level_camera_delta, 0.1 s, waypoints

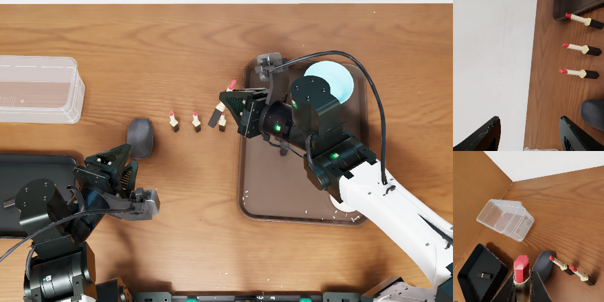R 3 652 332, -78 32 54, 60 64 49, 9. L -170 682 229, 42 34 84, 8 91 -41, 41. Camera 908, 0 94 34, 100 0 0

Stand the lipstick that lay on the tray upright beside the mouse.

R487550500521490482493 L458501486479496507499
